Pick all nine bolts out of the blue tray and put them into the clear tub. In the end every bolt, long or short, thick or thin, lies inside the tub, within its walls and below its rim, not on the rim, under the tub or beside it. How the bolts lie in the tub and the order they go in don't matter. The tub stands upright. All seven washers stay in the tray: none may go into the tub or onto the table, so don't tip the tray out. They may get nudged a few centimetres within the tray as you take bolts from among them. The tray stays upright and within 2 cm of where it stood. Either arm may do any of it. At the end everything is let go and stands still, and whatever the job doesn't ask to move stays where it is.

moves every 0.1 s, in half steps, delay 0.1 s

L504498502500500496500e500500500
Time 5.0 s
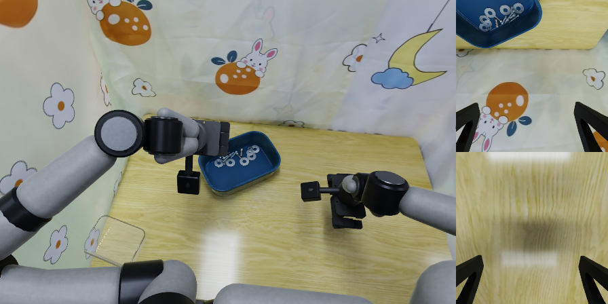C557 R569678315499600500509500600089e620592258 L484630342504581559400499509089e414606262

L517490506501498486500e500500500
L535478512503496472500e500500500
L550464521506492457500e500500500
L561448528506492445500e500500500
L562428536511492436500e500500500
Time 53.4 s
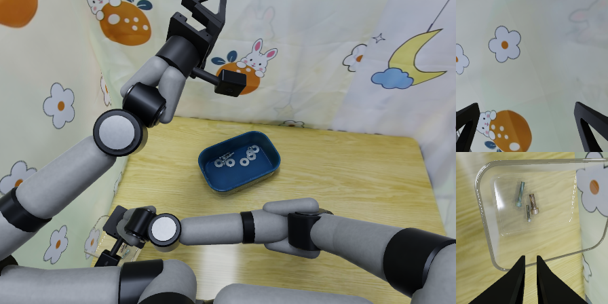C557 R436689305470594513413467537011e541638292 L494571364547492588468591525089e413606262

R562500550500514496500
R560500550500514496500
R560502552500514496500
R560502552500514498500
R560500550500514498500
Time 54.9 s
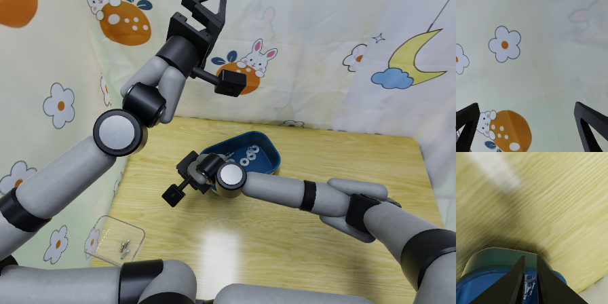C557 R477686343481596522428471563011e570632297 L494571364547492588468591525089e413606262

R554494551502512500500
R553496549502512500500
R553496549502512500500e523480504
R554496553502512500500e521478504
R556496554502514498500
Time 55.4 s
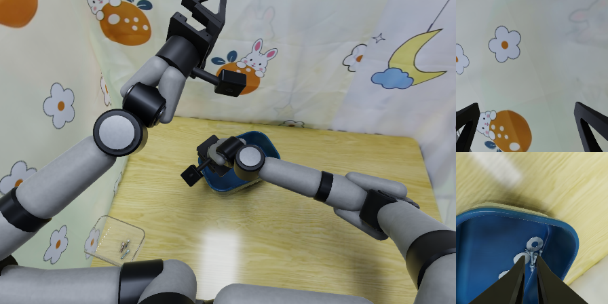C557 R490684355484596525435471570011e576630297 L494571364547492588468591525089e413606262

R558496554502514498500
R556500551500512500500
R552504551500512500500
R536506534500508500500
R519516524500504500500
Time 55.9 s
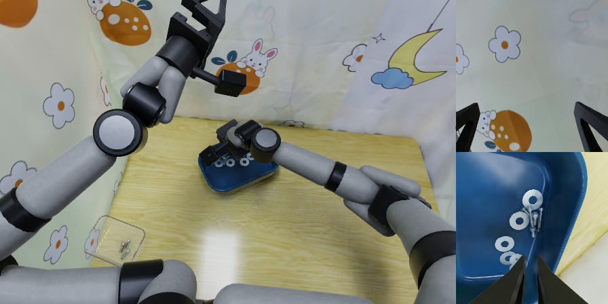C557 R503684367488596527442472576011e579627297 L494571364547492588468591525089e413606262

R512524523502504502500
R511526525
R506524515
R501518512
R497516510
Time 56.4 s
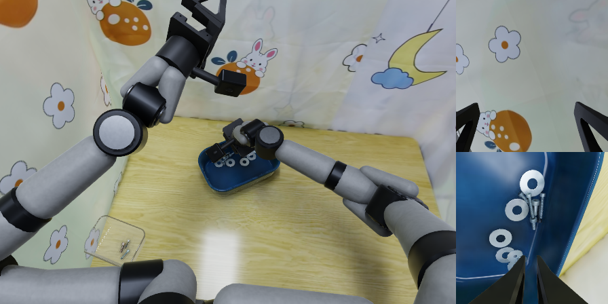C557 R507689372489596527443471577011e578628297 L494571364547492588468591525089e413606262

R495516507
R494514505
R496510504
R497510506
R497510506
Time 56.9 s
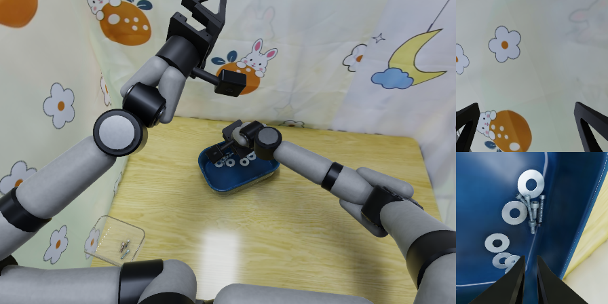C557 R506692373489596527443471577011e577629297 L494571364547492588468591525089e413606262

R496512504
R496508504
R498504504
hold
hold
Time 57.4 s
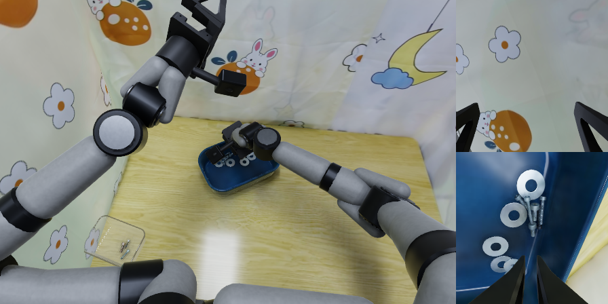C557 R506694373489596527443471577011e576630297 L494571364547492588468591525089e413606262

hold
hold
hold
hold
R498514504500502500500
R497530506
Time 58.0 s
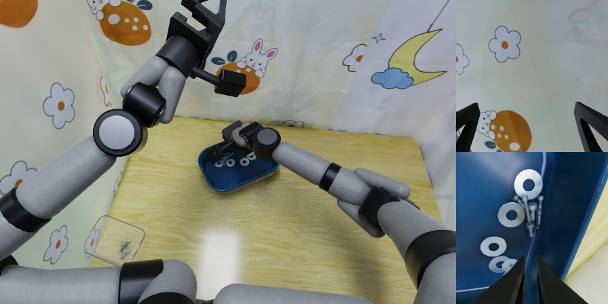C557 R506694374488595528444470577011e575630297 L494571364547492588468591525089e413606262

R495540507
R493538507
R493532509
R493526507
R494520505
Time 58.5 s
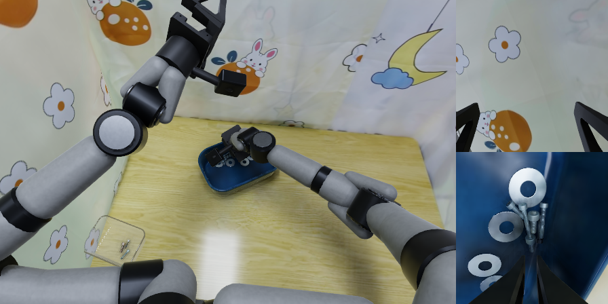C557 R505703376489595528444471578011e571633298 L494571364547492588468591525089e413606262

R494516505
R498512500496500498500
R499510494489500495500
R501504492487500495500
R503502490487500493500
